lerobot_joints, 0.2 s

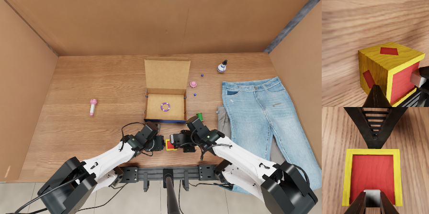R joints 36 71 25 -22 -31 -51, 138 -46 62, -4 61 -79, 100 4 -1, 13. L joints -43 77 23 -8 26 -52, 137 17 48, 1 -61 -79, 3 -79 61, 0. Camera 43 25 826, 36 0 -93, -3 -100 -1
{"right_j1.pos": 35.9, "right_j2.pos": 71.2, "right_j3.pos": 25.2, "right_j4.pos": -22.0, "right_j5.pos": -31.4, "right_j6.pos": -51.0, "right_grip.pos": 14, "left_j1.pos": -43.1, "left_j2.pos": 77.3, "left_j3.pos": 23.0, "left_j4.pos": -7.6, "left_j5.pos": 25.7, "left_j6.pos": -52.4, "left_grip.pos": 0}

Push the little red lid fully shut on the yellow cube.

{"right_j1.pos": 36.9, "right_j2.pos": 72.5, "right_j3.pos": 26.3, "right_j4.pos": -21.2, "right_j5.pos": -31.4, "right_j6.pos": -50.3, "right_grip.pos": 0, "left_j1.pos": -43.1, "left_j2.pos": 77.3, "left_j3.pos": 23.0, "left_j4.pos": -7.6, "left_j5.pos": 25.6, "left_j6.pos": -52.4, "left_grip.pos": 0}
